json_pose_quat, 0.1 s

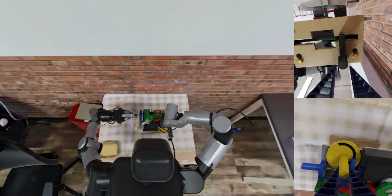R 329 -131 221, 0 0 -100, -18 98 0, 19. L 408 105 236, 1 -100 0, 100 1 8, 27. Camera 25 -4 1296, 45 0 -89, -1 -100 0
{"right": {"position": [0.329, -0.131, 0.221], "rotation": [0.001, -0.092, 0.996, 0.002], "gripper": 0.019}, "left": {"position": [0.408, 0.105, 0.236], "rotation": [0.521, 0.517, 0.483, -0.478], "gripper": 0.027}}

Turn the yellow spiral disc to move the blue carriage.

{"right": {"position": [0.328, -0.131, 0.221], "rotation": [0.001, 0.008, 1.000, -0.002], "gripper": 0.012}, "left": {"rotation": [0.521, 0.516, 0.483, -0.478]}}
